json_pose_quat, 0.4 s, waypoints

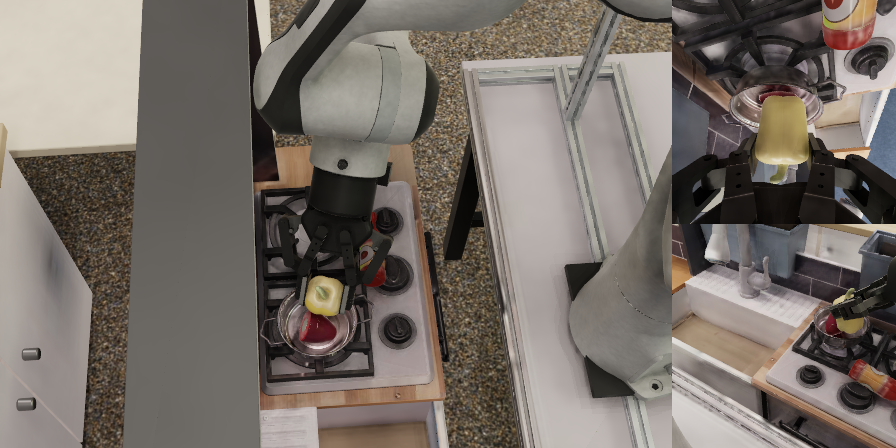R 367 -48 96, 21 68 -70, -95 30 0, 40. Camera 385 378 1049, -3 -48 -88, -100 7 0
{"arm": {"position": [0.367, -0.048, 0.096], "rotation": [0.312, -0.544, 0.744, 0.230], "gripper": 0.040}}

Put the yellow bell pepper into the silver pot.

{"arm": {"position": [0.369, -0.047, 0.085], "gripper": 0.000}}
